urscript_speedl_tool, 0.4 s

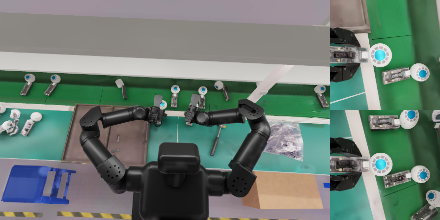R 194 1234 473, 10 94 32, 96 -1 -28, 43. L -23 1235 482, 8 94 32, 97 0 -23, 43. Camera 1276, 1 92 39, 100 -1 0

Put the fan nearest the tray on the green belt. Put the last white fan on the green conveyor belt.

speedl(in_tool([0.051, -0.016, 0.019, 0.04, 0.00, -0.11]), a=5) # right
rq_move(186) # right
speedl(in_tool([0.053, -0.011, 0.020, 0.02, 0.00, -0.06]), a=5) # left
rq_move(187) # left
